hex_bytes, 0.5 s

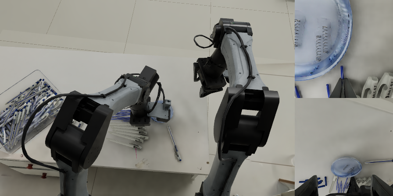R 175 701 410, -22 97 -5, 20 -1 -98, 60. L -14 826 341, 13 99 -1, -4 -1 -100, 2. Camera 839, 0 89 46, 100 0 0

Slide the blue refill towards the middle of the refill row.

8008008008008008006366EC7F07448087F379FFFF
